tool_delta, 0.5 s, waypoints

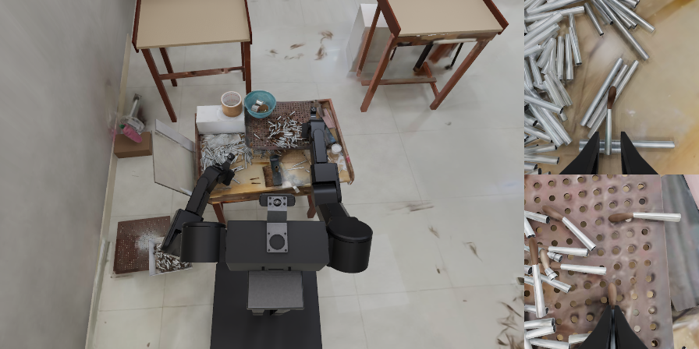R 249 1173 830, 1 91 41, 100 1 -3, 3. L -138 1233 635, 31 84 45, 83 0 -56, 17. Camera 1263, 1 89 46, 100 -1 0

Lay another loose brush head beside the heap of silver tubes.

R464403437525509451497 L516454405522517472501
